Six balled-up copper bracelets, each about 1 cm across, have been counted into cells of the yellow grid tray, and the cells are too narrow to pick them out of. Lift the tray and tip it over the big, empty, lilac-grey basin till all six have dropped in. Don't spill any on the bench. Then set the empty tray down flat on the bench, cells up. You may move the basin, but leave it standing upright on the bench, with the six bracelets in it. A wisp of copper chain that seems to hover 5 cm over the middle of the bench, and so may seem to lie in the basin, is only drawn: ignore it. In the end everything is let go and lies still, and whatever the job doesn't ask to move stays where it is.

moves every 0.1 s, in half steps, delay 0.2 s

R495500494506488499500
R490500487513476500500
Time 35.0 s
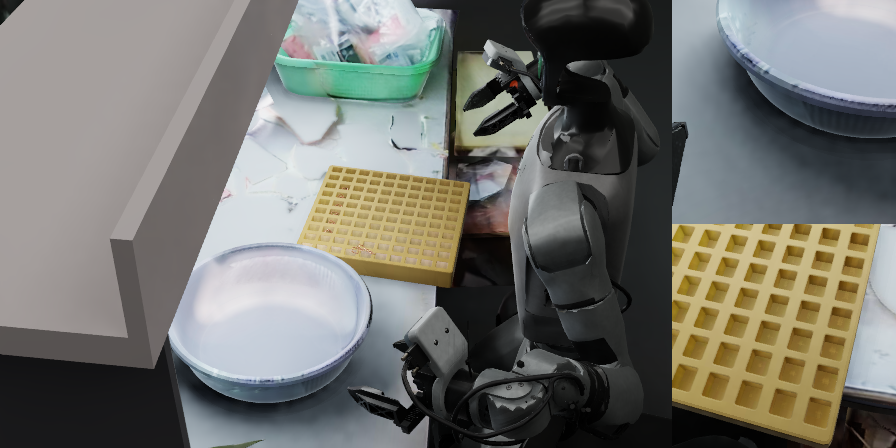C537 R548688566420559490492506600082e607684546 L506688434425529560562498579082e573695429

R483500477524456500500
R479502470530442499500
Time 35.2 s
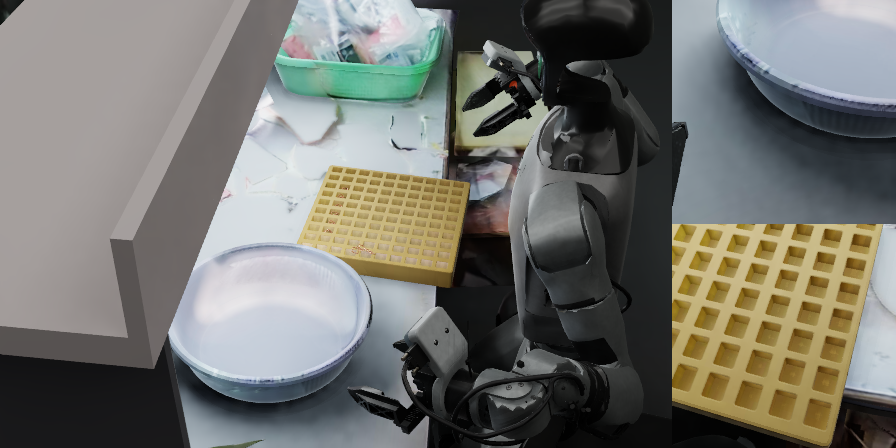C537 R548688565420559489489504599082e607684546 L506688434425529560562498579082e573695429

R475504465537430498495e513464523
R472508464539426499495e507456530
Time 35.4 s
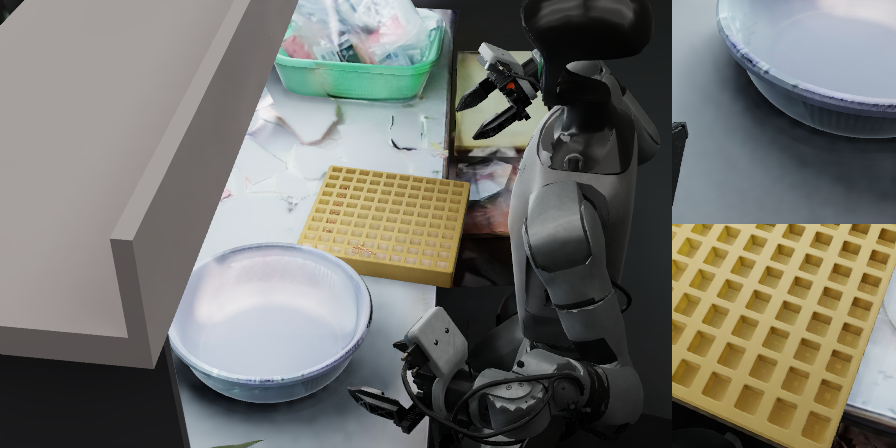C537 R546688563422560482475497597082e607683547 L506688434425529560562498579082e573695429

R469506457538422502494
R467506458539422504500
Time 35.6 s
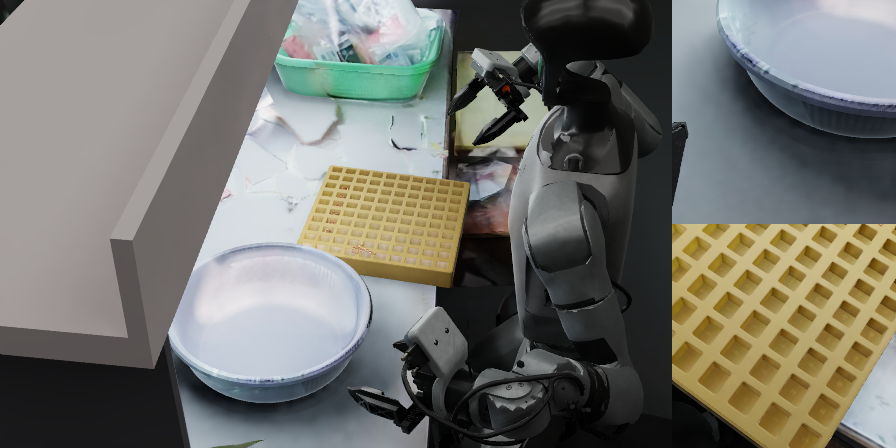C537 R544689561428564473455487588079e607680549 L506688434425529560562498579082e573695429

R471510461540422501500
R473514462541422498500e468452546
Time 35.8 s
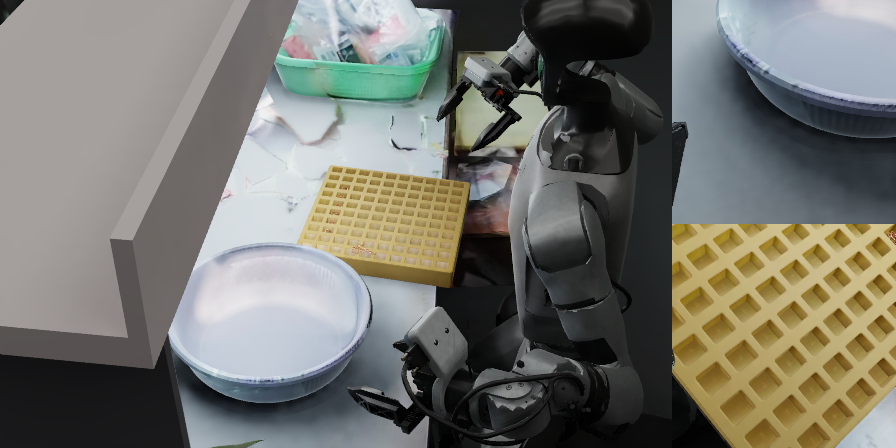C537 R541689557435567464436477573076e607677552 L506688434425529560562498579082e573695429

R474516463541422498495e465442547
R473516462539422499495
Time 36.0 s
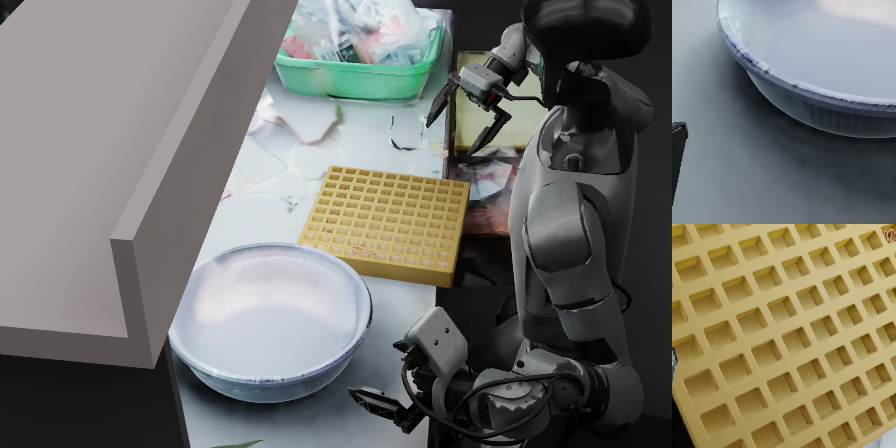C537 R538690553447573457418467546075e603673558 L506688434425529560562498579082e573695429

R471514461536424501495
R474518463538424500500
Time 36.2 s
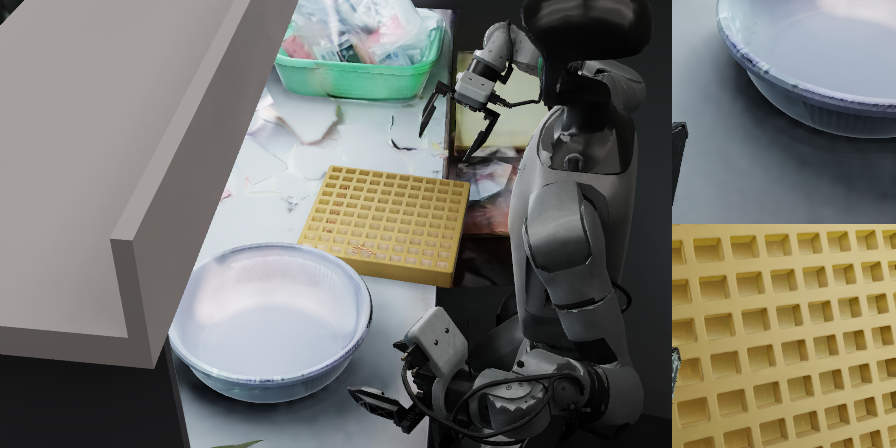C537 R536691550456578456411464527072e600669561 L506688434425529560562498579082e573695429

R478524466539424498500e429440528
R478528466539424498500e422452523
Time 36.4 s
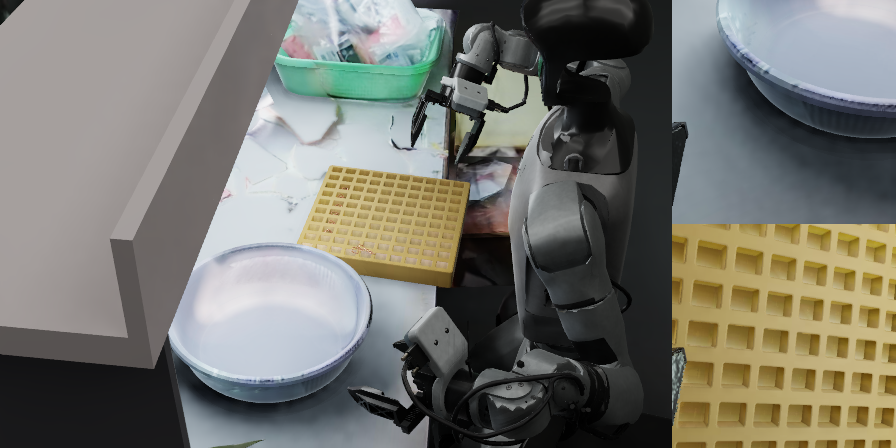C537 R532691547465582455408461500069e594665564 L506688434425529560562498579082e573695429

R482534466540426495500
R482538466537426494500
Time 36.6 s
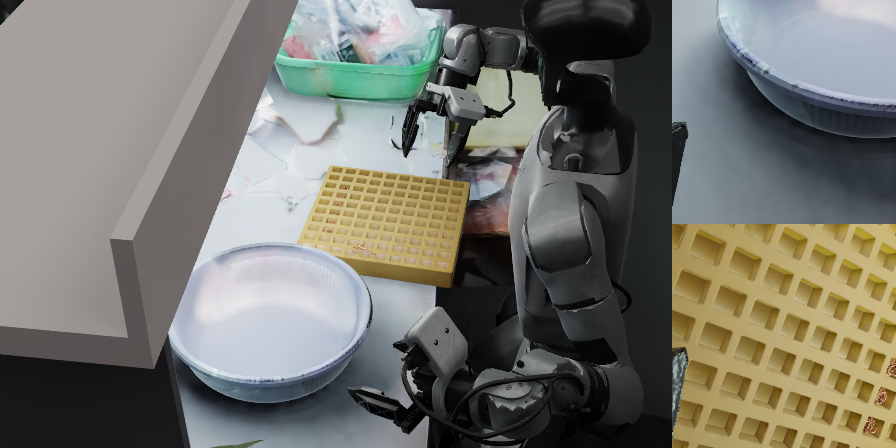C537 R529692543474588459412462473068e587661567 L506688434425529560562498579082e573695429

R485540472542426491500
R479534479546426494500
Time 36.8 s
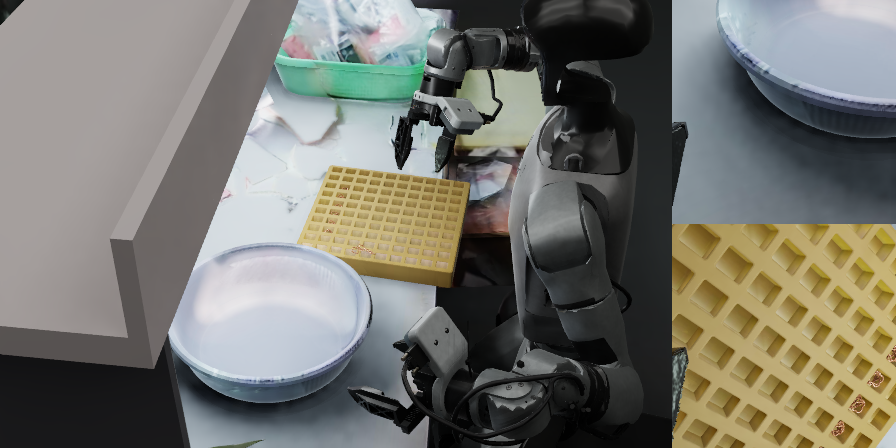C537 R526694539483592464421465449068e578660568 L506688434425529560562498579082e573695429

R477532480543432498500e413490483
R476532481539438498500
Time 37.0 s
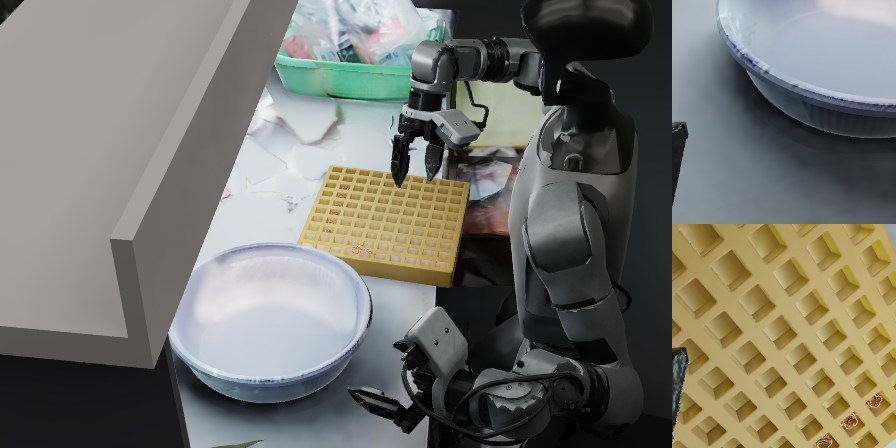C537 R524697536491596472436473428068e570663567 L506688434425529560562498579082e573695429

R476534476531448496500
R470532474526456499500
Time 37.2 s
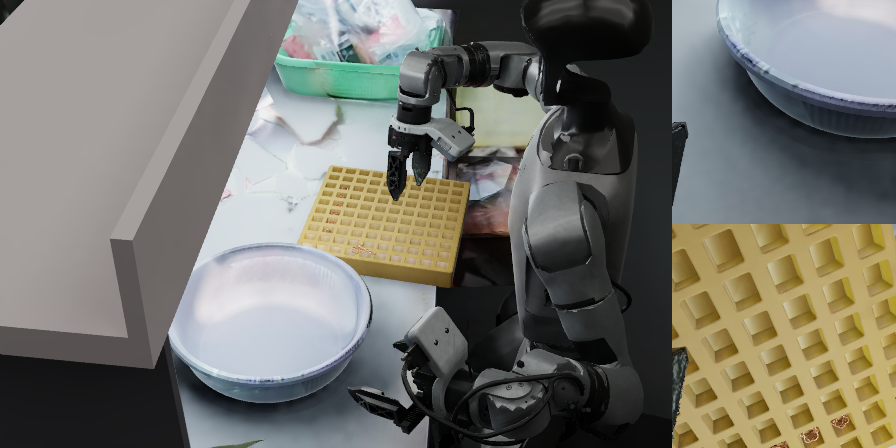C537 R522699533496598483453483414068e561663565 L506688434425529560562498579082e573695429

R470530479521470501500
R470528479516478501500
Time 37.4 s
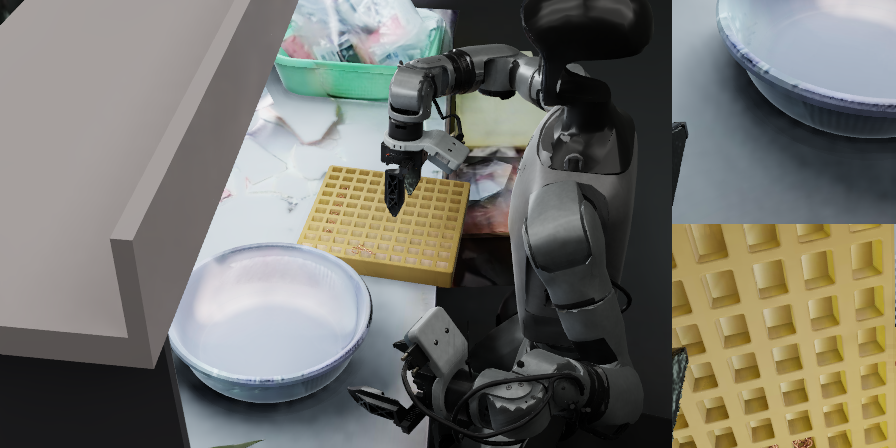C537 R520702530500599490467490406068e555663563 L506688434425529560562498579082e573695429

R470526483511488504500e466490478
R472524487507496506500e473484484
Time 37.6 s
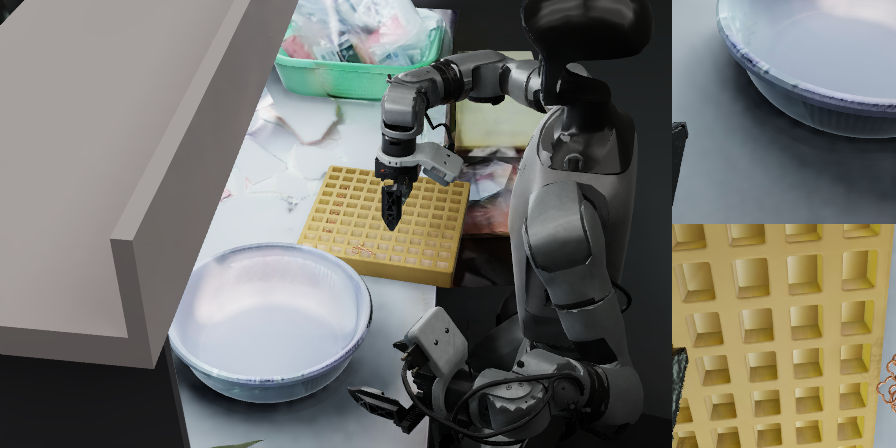C537 R518706527501600495476496403068e550664560 L506688434425529560562498579082e573695429

R479524492
R483522492
